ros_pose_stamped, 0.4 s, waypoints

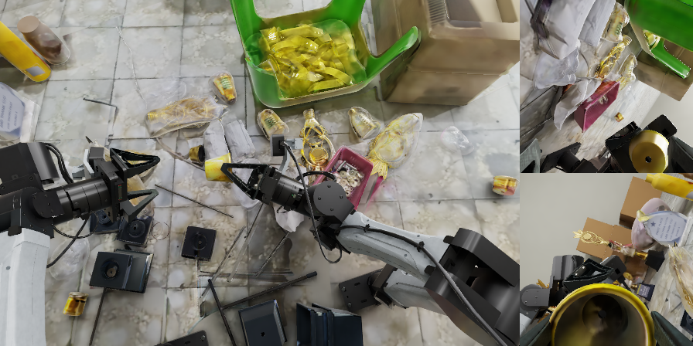R 323 4 257, 60 77 19, 34 -4 -94, 57. L 357 156 237, 24 -79 -57, 48 -41 77, 81. Camera 148 1 765, 28 -9 -96, -30 -95 0
right_pose: {position: {x: 0.3229, y: 0.0038, z: 0.2568}, orientation: {x: -0.627, y: 0.115, z: -0.356, w: 0.684}}
right_gripper: {position: 0.0571}
left_pose: {position: {x: 0.3567, y: 0.1563, z: 0.2370}, orientation: {x: 0.840, y: 0.281, z: -0.013, w: 0.463}}
left_gripper: {position: 0.0812}

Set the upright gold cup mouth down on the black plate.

right_pose: {position: {x: 0.3198, y: 0.0055, z: 0.2686}, orientation: {x: -0.613, y: 0.105, z: -0.354, w: 0.699}}
right_gripper: {position: 0.0166}
left_pose: {position: {x: 0.3352, y: 0.1185, z: 0.2734}, orientation: {x: 0.783, y: 0.321, z: -0.090, w: 0.525}}
left_gripper: {position: 0.0802}
